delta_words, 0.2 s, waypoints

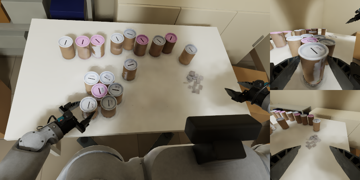R 547 672 407, -37 58 72, 89 1 45, 82. L -99 774 305, 62 26 74, 76 0 -65, 69. Camera 856, 12 88 46, 99 -14 0

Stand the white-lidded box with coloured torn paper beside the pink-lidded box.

R right 0 open 1 L right 5 down 3 away 2 tipaway 0 close 11
